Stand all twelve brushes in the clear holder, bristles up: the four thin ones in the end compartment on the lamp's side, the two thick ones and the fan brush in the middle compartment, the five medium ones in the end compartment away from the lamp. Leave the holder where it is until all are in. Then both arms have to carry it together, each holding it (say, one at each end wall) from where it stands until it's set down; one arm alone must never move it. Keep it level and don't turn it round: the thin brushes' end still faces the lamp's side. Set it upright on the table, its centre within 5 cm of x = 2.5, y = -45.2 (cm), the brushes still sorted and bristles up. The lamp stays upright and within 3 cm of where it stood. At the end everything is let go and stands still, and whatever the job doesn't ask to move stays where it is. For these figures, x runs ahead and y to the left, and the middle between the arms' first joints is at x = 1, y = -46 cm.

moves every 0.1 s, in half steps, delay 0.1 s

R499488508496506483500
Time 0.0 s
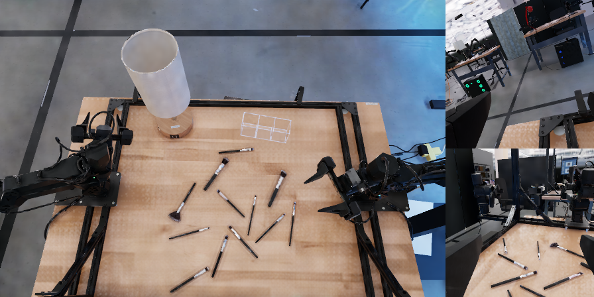C565 R562703308405496468468501595080 L402708380485502599591539513080

R499476517491512465500
R501460526490520451500
R505456530487526442500
R512454535492530438500
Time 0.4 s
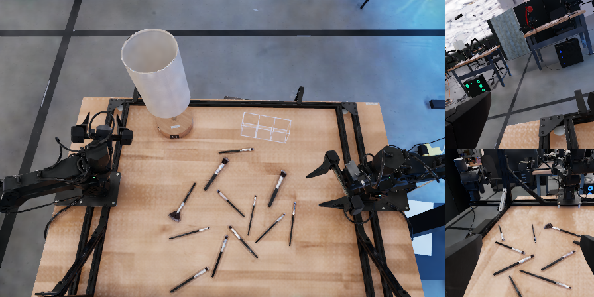C565 R562697311405519477479513597080 L402708380485502599591539513080

R517456538495532436500
R524454540500534439500
R528454542504534441500
R524462534506528455500
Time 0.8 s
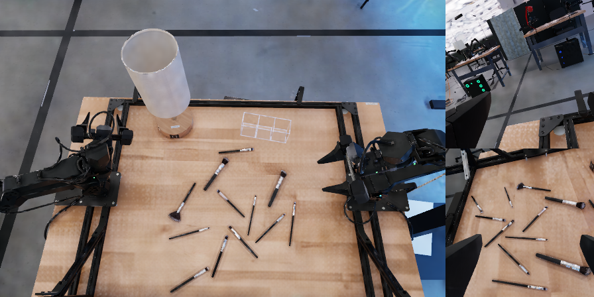C565 R567688319418557496509519598080 L402708380485502599591539513080

R521468527507522465500
R510484512504512480500
R504494505502504493500
hold
